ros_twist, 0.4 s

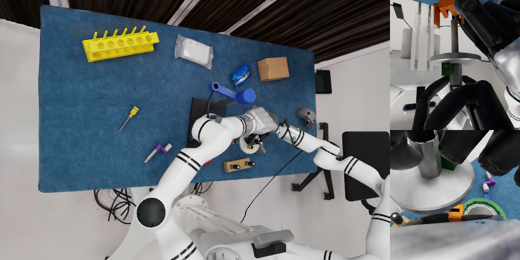R 389 -32 153, -56 63 -54, 74 67 2, 15, tips -9 100 113, -28 113 143, -26 72 85, -38 80 64, -56 81 57. L 359 -36 245, -78 -35 -52, 41 -91 0, 19, tips 21 98 108, 48 121 136, 41 79 83, 54 82 67, 68 86 54. Camera 345 507 967, 6 -42 -91, -1 -91 42

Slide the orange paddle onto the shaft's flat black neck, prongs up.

right_twist: {linear: {x: -0.018, y: -0.014, z: -0.001}, angular: {x: 0.00, y: 0.00, z: 0.00}}
right_gripper: {position: 0.000}
right_thumb: {thumb_x: 0.000, thumb_y: 0.000, thumb_z: 0.000}
right_index: {index_x: 0.000, index_y: 0.000, index_z: 0.000}
right_middle: {middle_x: 0.000, middle_y: 0.000, middle_z: 0.000}
right_ring: {ring_x: 0.000, ring_y: 0.000, ring_z: 0.000}
right_little: {little_x: 0.000, little_y: 0.000, little_z: 0.000}
left_twist: {linear: {x: 0.000, y: 0.000, z: 0.000}, angular: {x: 0.00, y: 0.00, z: 0.00}}
left_gripper: {position: 0.000}
left_thumb: {thumb_x: 0.000, thumb_y: 0.000, thumb_z: 0.000}
left_index: {index_x: 0.000, index_y: 0.000, index_z: 0.000}
left_middle: {middle_x: 0.000, middle_y: 0.000, middle_z: 0.000}
left_ring: {ring_x: 0.000, ring_y: 0.000, ring_z: 0.000}
left_little: {little_x: 0.000, little_y: 0.000, little_z: 0.000}
